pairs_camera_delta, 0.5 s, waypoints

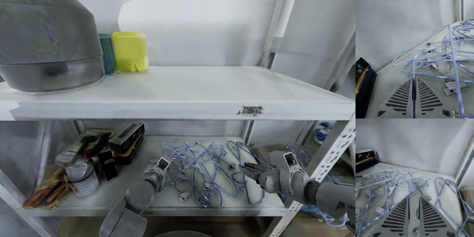R 280 203 604, -29 5 95, 94 -18 30, 24. L -58 222 710, 17 -2 98, 83 54 -14, 6. Base. Camera 617, 0 -87 -50

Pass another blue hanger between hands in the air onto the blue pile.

R: position x=-26 y=-1 z=+5 rotation rx=+1.2 ry=-4.0 rz=-4.7 grip=+2 | L: position x=-2 y=+0 z=-7 rotation rx=-0.7 ry=+7.7 rz=+4.2 grip=-6 | base forward=+0 left=+0 turn_left=+0.0
